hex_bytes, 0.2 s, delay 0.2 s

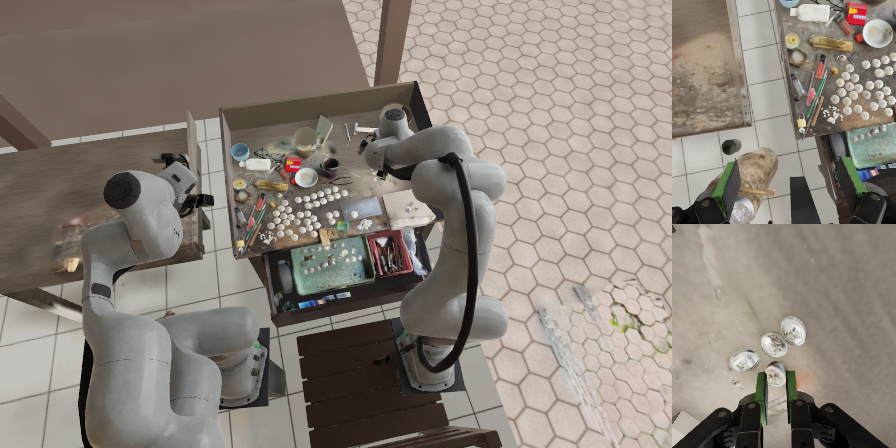R 191 1225 873, 0 100 0, 44 0 90, 19. L -401 854 513, -3 89 46, 100 0 7, 88. Camera 1238, 0 88 47, 100 0 0

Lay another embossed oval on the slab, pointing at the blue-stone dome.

80280A6E5800800800FF2800800800800800800000
